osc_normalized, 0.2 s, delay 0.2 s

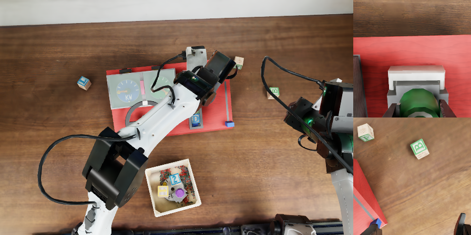R 288 -285 231, 60 -7 -80, -44 -87 -25, 50. L 445 -34 131, 63 8 -77, 10 -99 -2, 26. Camera 34 36 895, 36 -2 -93, -4 -100 1

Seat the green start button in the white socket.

[0.000, 0.000, 0.000, 0.000, 0.000, 0.000, 0.00, 0.027, -0.017, 0.000, -0.007, 0.000, -0.008, 1.00]
